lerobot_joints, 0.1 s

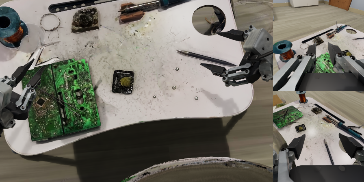R joints -76 37 32 117 30 -26 -40, 413 -161 156, 48 70 -53, 82 -57 -1, 74. L joints 94 -55 -41 -122 -28 15 24, 414 198 157, 79 -51 -35, -54 -84 1, 25. Camera 118 25 974, 26 -3 -96, -10 -99 0
{"right_j1.pos": -75.9, "right_j2.pos": 37.2, "right_j3.pos": 31.6, "right_j4.pos": 116.8, "right_j5.pos": 29.6, "right_j6.pos": -26.0, "right_j7.pos": -40.2, "right_grip.pos": 80, "left_j1.pos": 94.2, "left_j2.pos": -55.4, "left_j3.pos": -41.0, "left_j4.pos": -122.0, "left_j5.pos": -27.8, "left_j6.pos": 14.5, "left_j7.pos": 23.5, "left_grip.pos": 27}

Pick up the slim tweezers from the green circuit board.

{"right_j1.pos": -46.5, "right_j2.pos": 31.6, "right_j3.pos": 9.5, "right_j4.pos": 105.0, "right_j5.pos": 22.7, "right_j6.pos": -24.5, "right_j7.pos": -61.2, "right_grip.pos": 80, "left_j1.pos": 89.9, "left_j2.pos": -47.4, "left_j3.pos": -41.7, "left_j4.pos": -115.7, "left_j5.pos": -30.6, "left_j6.pos": 13.8, "left_j7.pos": 34.1, "left_grip.pos": 26}
